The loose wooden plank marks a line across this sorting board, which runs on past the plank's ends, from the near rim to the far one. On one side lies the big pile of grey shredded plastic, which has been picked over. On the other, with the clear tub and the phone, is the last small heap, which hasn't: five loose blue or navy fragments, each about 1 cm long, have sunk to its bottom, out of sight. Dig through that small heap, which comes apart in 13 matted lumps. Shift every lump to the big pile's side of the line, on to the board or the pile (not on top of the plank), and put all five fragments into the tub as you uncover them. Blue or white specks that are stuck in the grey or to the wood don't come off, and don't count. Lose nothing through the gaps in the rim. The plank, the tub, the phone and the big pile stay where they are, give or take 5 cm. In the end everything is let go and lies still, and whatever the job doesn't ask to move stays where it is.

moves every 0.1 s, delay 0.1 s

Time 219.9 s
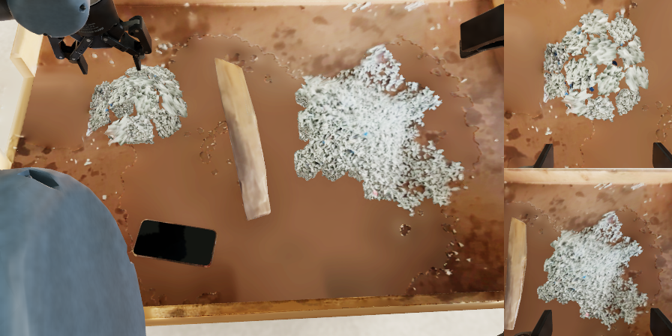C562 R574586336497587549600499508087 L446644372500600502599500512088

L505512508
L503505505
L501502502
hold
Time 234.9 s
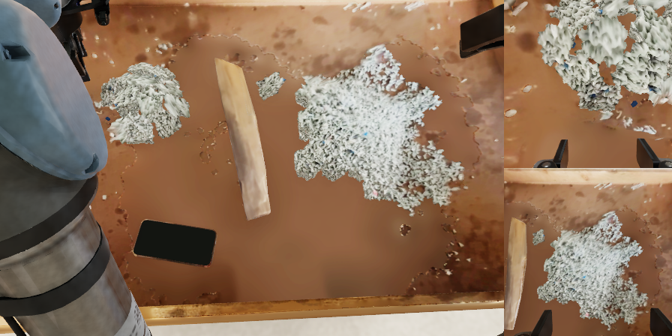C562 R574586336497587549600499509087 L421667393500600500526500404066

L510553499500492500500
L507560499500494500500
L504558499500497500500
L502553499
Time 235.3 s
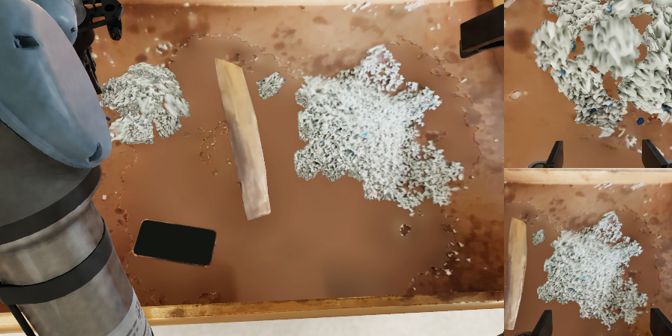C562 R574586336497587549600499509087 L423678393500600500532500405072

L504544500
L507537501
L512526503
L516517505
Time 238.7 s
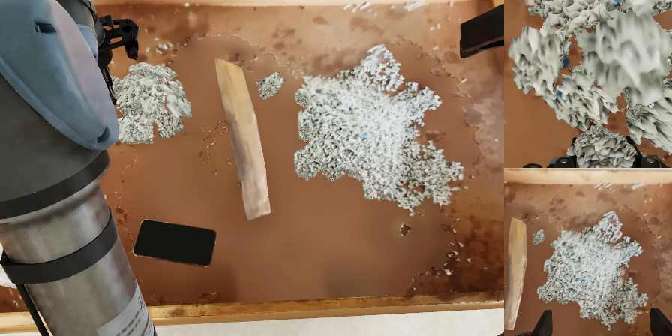C562 R574586336497587549600499509087 L428689394501600500533500406044

L519423508
L543436518
L564453526
L582472533
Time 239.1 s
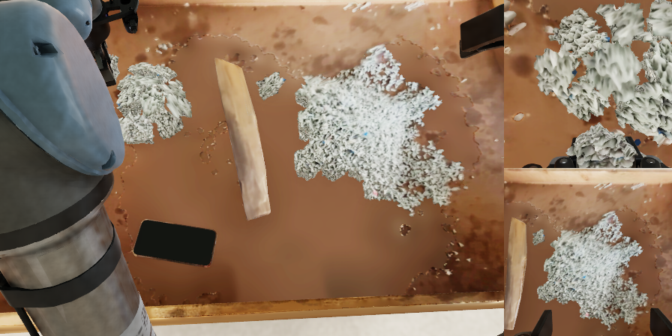C562 R574586336497587549600499509087 L433673396501600500533500406044

L593486537
L599497539
L601501540
L602503540
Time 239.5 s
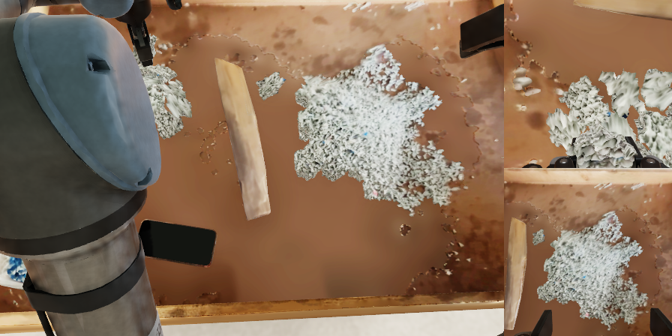C562 R574586336497587549600499509087 L454667404501600500533500406044

L603504540
L603505540
L604505540
L604506540
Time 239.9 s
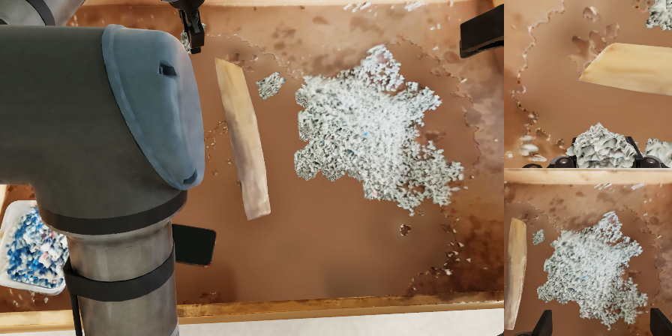C562 R574586336497587549600499509087 L478668414501600500533500406044

L604507540
L591527535
L578546530
L554559520
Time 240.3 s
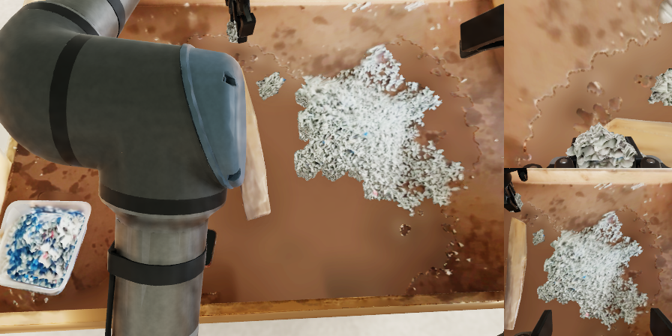C562 R574586336497587549600499509087 L502670424501600500533500406044

L534566512
L519558507
L509548503
L504533501
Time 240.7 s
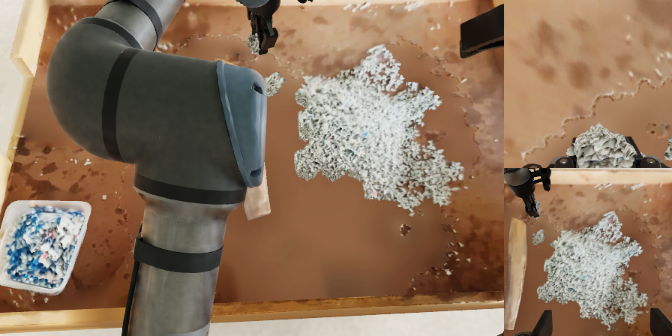C562 R574586336497587549600499509087 L512684428501600500533500406044

L502522500
L501513500
L501508500
L500506500
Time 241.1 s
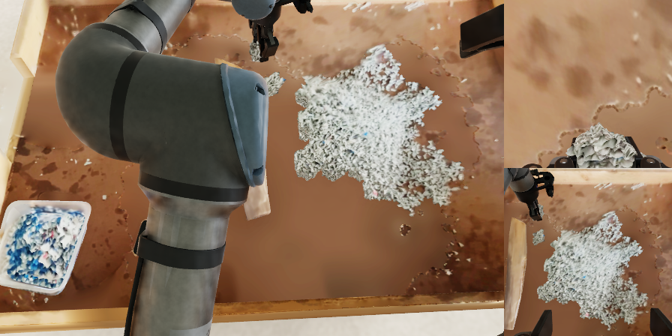C562 R574586336497587549600499509087 L513689428501600500533500406044

L500504499
L500503500
L500502499
hold
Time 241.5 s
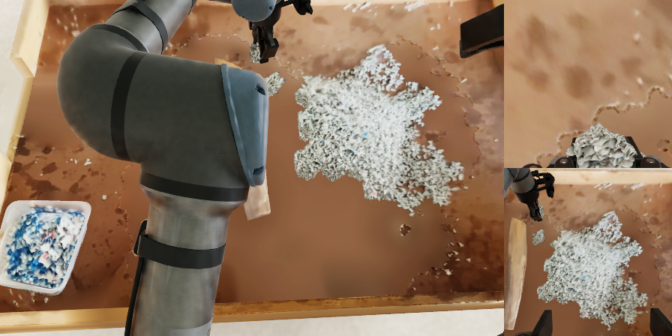C562 R574586336497587549600499509087 L513690428501600500533500406044

hold
hold
hold
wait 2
L500498501500500500518
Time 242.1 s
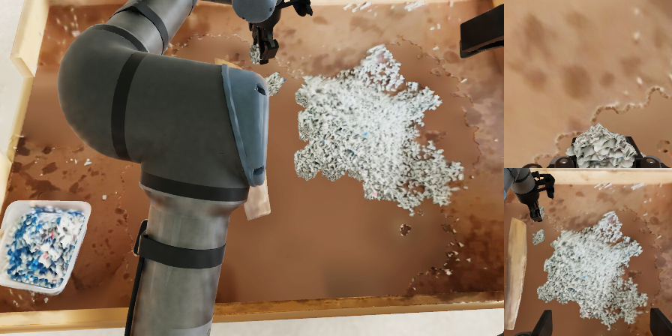C562 R574586336497587549600499509087 L513691428500600500533500406044

L500497501500500500518
L500490501500500500518
L500482501500500500518
L498462499500500500518
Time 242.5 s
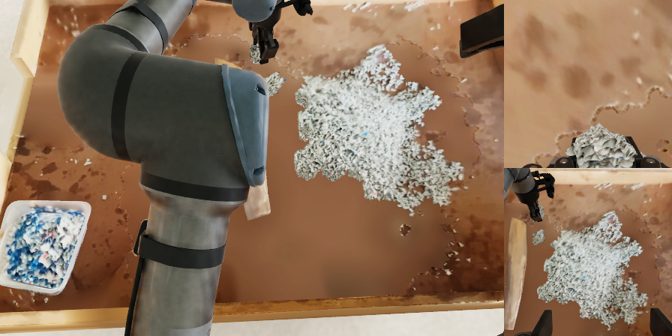C562 R574586336497587549600499509087 L513690428500600500533500406050

L495442498500500500506
L474439486
L453442475
L432457463500499500500
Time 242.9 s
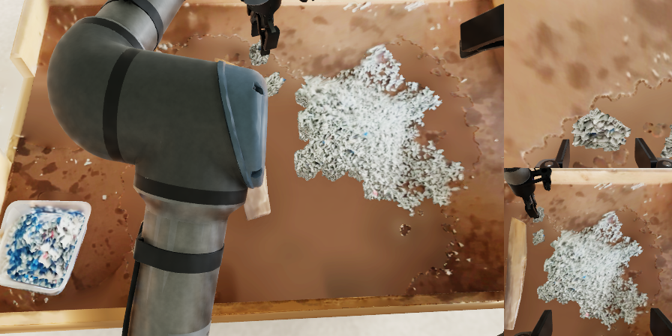C562 R574586336497587549600499509087 L511680427500600500533500406062

L418471454
L409482450
L405488447500498500500
L403491446
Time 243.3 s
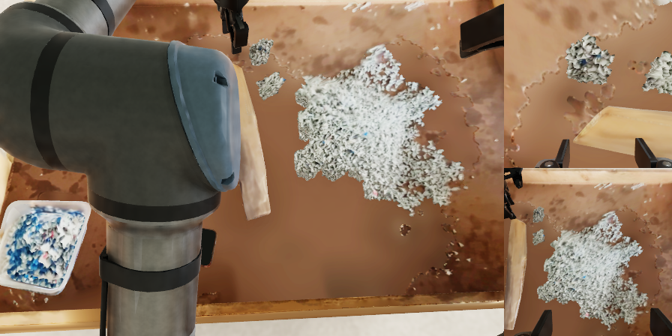C562 R574586336497587549600499508087 L493671417500600499534499406062

L403492445
L402493444500498500500
L402493444
L402494444501498500500
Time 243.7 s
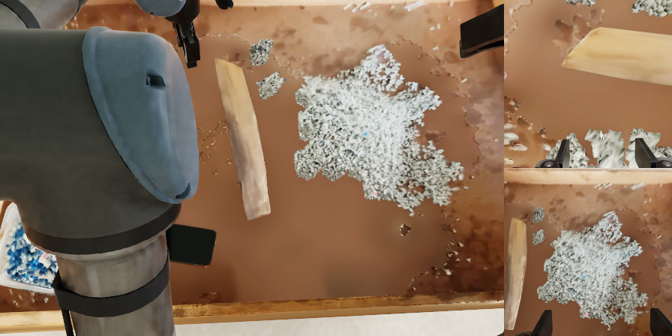C562 R574586336497587549600499508087 L469669404500600499535499406062

L402494444
L407494447
L412494450500498501500
L428495459
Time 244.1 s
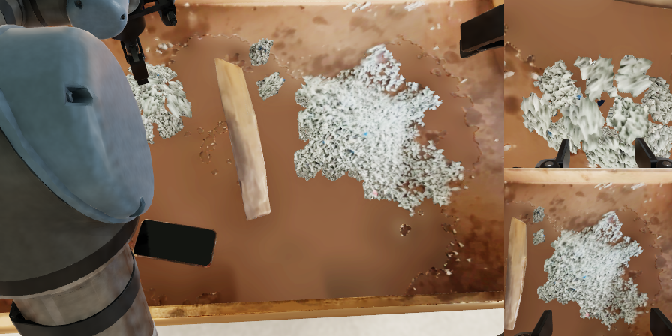C562 R574586336497587549600499508087 L446668391500600500537500407062

L442496467
L461497478
L476498486
L487499493
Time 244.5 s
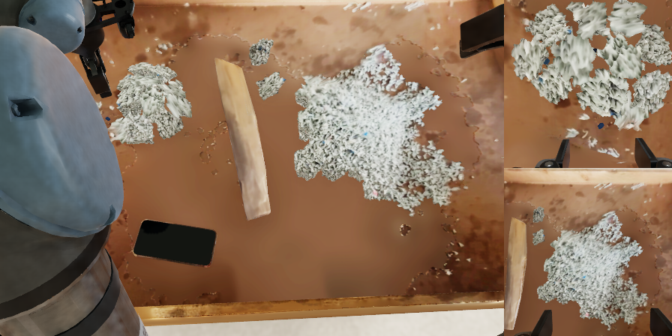C562 R574586336497587549600499508087 L431667383500600499538500407062

L493499496
L497499498
L498499499
hold
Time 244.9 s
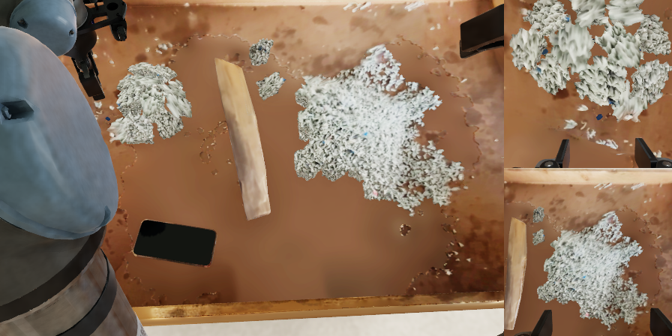C562 R574586336497587549600499508087 L429667381500600499538500407062

hold
hold
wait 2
L505506502500500500511
L509510503500500499511
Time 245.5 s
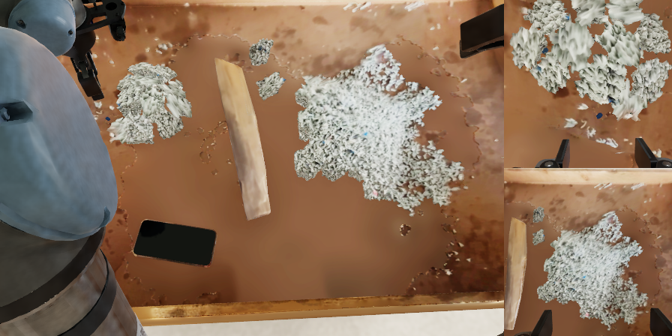C562 R574586336497587549600499508087 L429666381500600500538500407062

L513524504500500499511
L516537505500500499511
L514547504500500500506
L510553503
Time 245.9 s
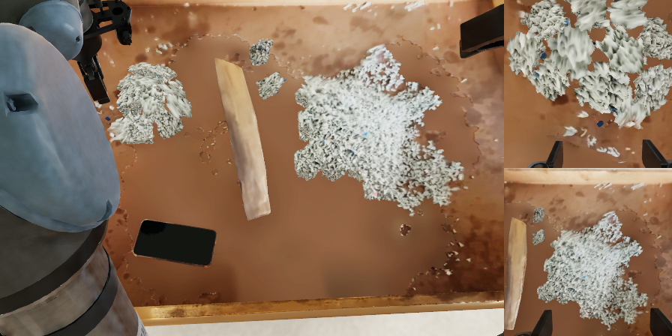C562 R574586336497587549600499508087 L431671382500600500538500407073

L507550501
L504545500
L507535501
L511528503
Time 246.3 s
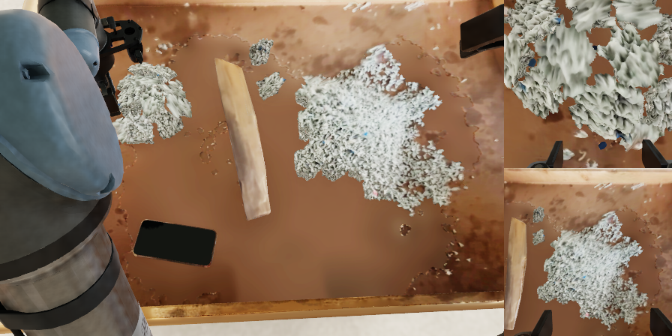C562 R574586336497587549600499508087 L433682383500600500538500407073

L517519506
L522512508
L523507509
L524503510
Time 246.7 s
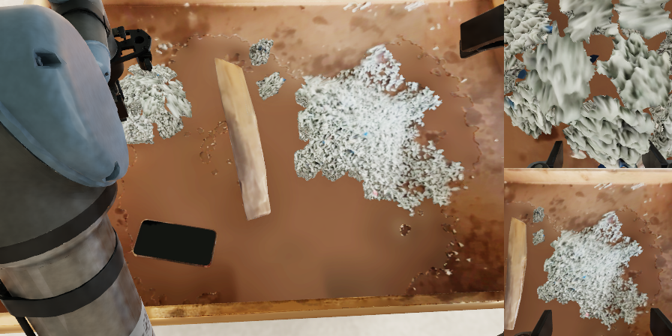C562 R574586336497587549600499508087 L436687384500600500538500407073

L518502507
L512502504
L507502502
L504501501
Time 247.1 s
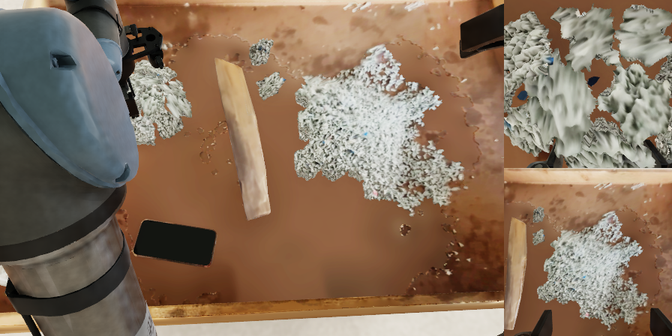C562 R574586336497587549600499508087 L441688386500600500538500407073

L502501501
hold
hold
hold
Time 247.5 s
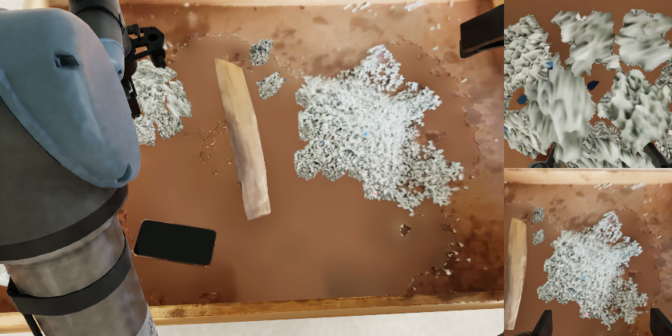C562 R574586336497587549600499508087 L441688386500600500538500407073

hold
L500501500500500499460
L500501499500500500460
L500501500500500500460
hold
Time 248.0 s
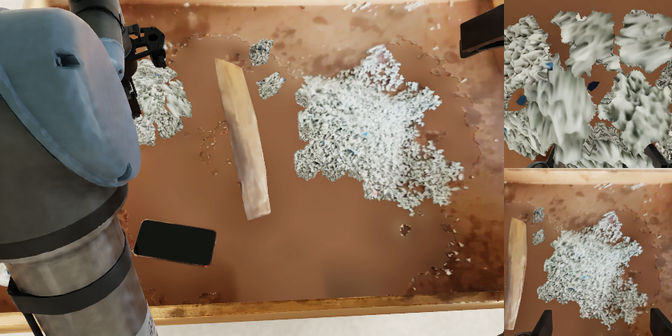C562 R574586336497587549600499508087 L442688386500600500538500407069

L500501500500500500460
L500501499500500500460
L500501499500500500460
L500501499500500500460
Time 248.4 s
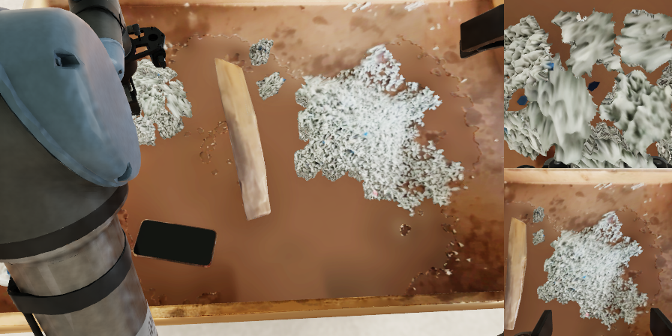C562 R574586336497587549600499508087 L441688386500600500538500407051

L500500499500500500460
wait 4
L500492500
L500484500
L500466501
L499450502
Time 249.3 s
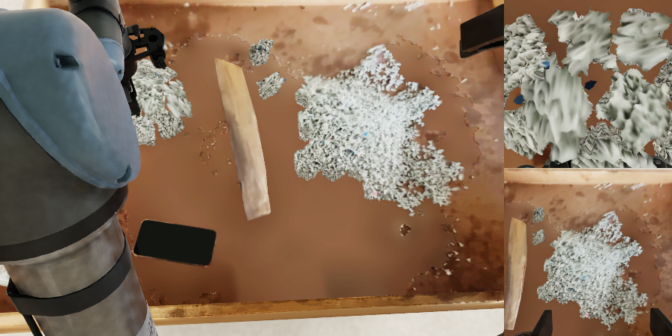C562 R574586336497587549600499509087 L442687385500600499538499407051

L513435501
L527426500
L553440497
L575457494
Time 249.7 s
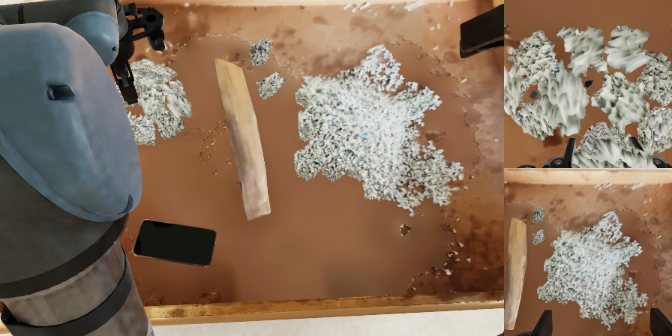C562 R574586336497587549600499509087 L444674385500600499538499407050

L592474492
L602486491
L607493491
L610497490
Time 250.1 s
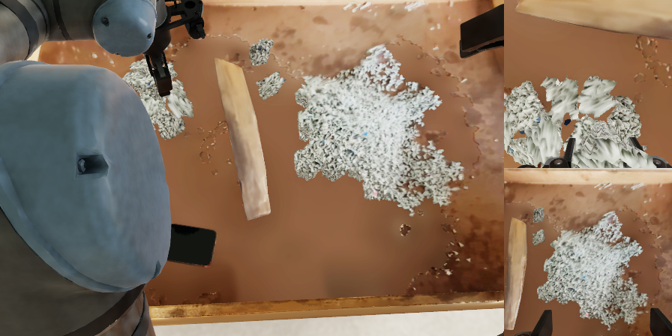C562 R574586336497587549600499509087 L464666383500600499538499407050

L611499490
L612501490
L612501490
L612502489
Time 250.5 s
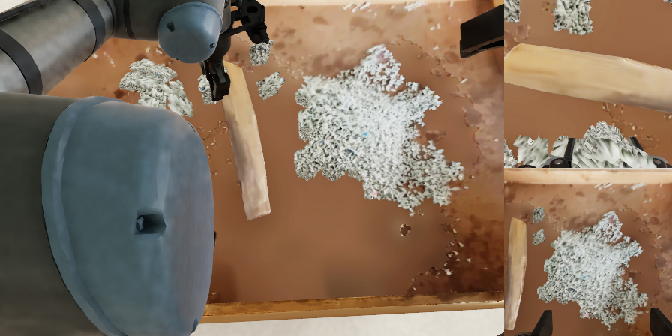C562 R574586336497587549600499509087 L491666381500600500538500407050

L599521490
L586540492
L560554494
L538562497
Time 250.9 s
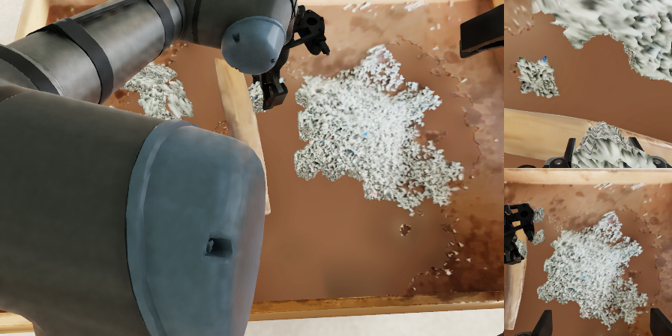C562 R574586336497587549600499509087 L515670378500600499538500407050

L521555499
L511547499
L505532500
L503519500
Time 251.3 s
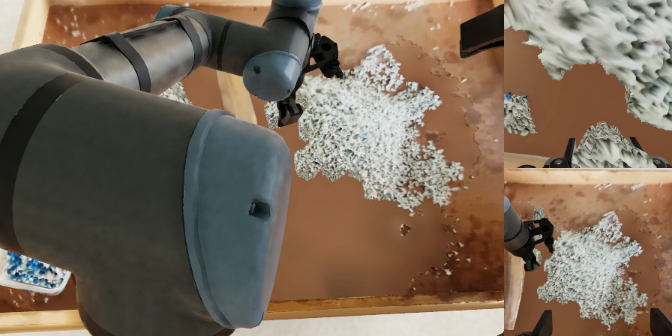C562 R574586336497587549600499509087 L522683378500600500538500407050

L502510501
L501505501
L501503501
L501502501
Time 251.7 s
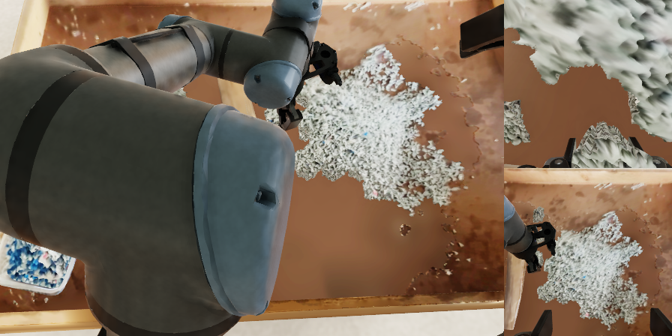C562 R574586336497587549600499509087 L522687378500600500538500407050

hold
hold
hold
hold
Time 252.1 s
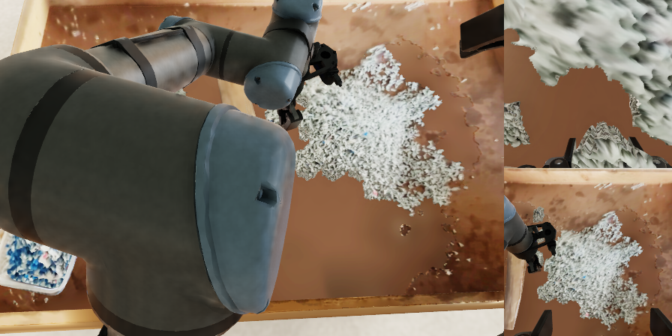C562 R574586336497587549600499509087 L522687378500600500538500407050

L500498500500500500518
L500497500500500500518
L500490500500500500518
L500483500500500500518
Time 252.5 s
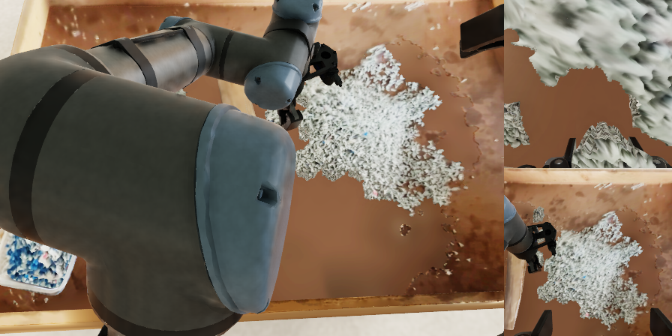C562 R574586336497587549600499509087 L522687378500600500538500407050

L499462500500500500518
L497444501500500500506
L476439500500493500500
L454440500500486500500
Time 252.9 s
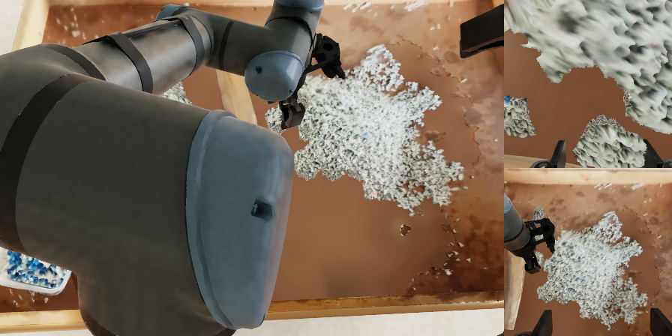C562 R574586336497587549600499509087 L522680378500600500538500407068

L429455499500473500500
L412471498500462500500
L401485497500451500500
L395493496500443500500
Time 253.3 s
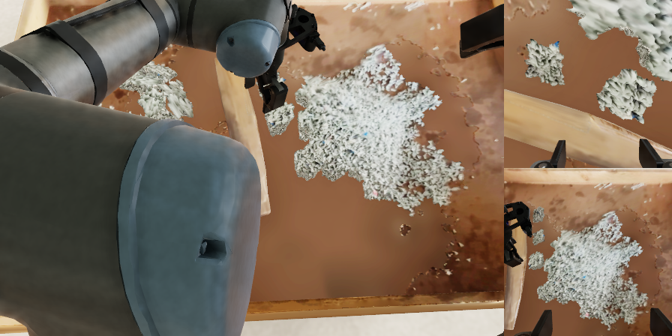C562 R574586336497587549600499509087 L508669378500600500555500416068

L392497496501437500500
L391498496501432500500
L390499496501430500500
L390500496500429500500
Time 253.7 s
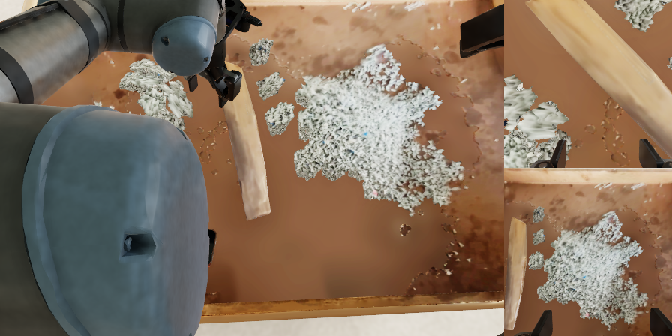C562 R574586336497587549600499509087 L482668378500600500589500454068

L390500496500432500500
L390500496500434500500
L396500496500442500500
L402500496500450500500
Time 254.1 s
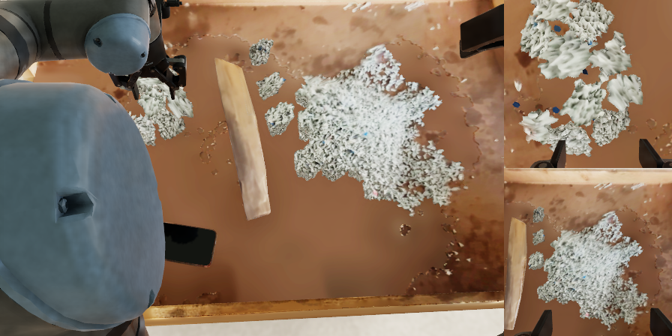C562 R574586336497587549600499509087 L455668377500600500600500510068

L419500497500462500500
L435499497500473500500
L457499498501483500500
L474499498501490500500
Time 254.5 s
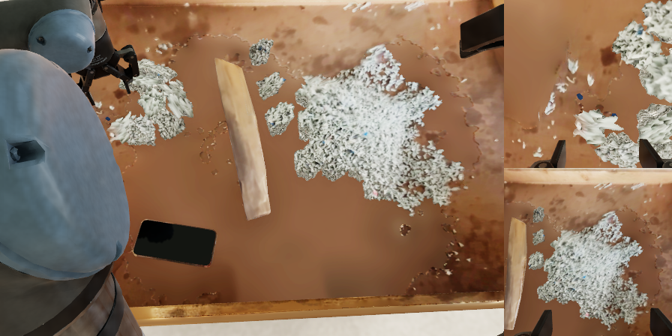C562 R574586336497587549600499509087 L435668376500600499590500544068

L486499499501495500500
L493499499
L497499500
hold
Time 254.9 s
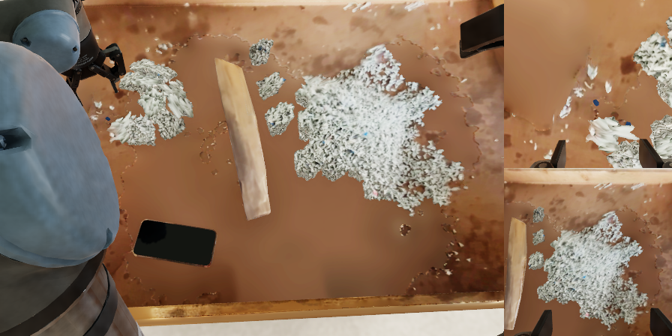C562 R574586336497587549600499509087 L430668376500600500587500549068

hold
hold
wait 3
L499507502499500500460
L497514505499500500460
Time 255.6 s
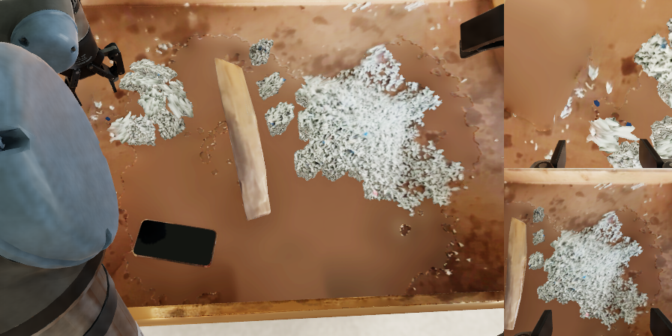C562 R574586336497587549600499509087 L430668376500600500587500549068

L494529509499500500460
L491541514
L492551512500500500467
L493558510500500500482
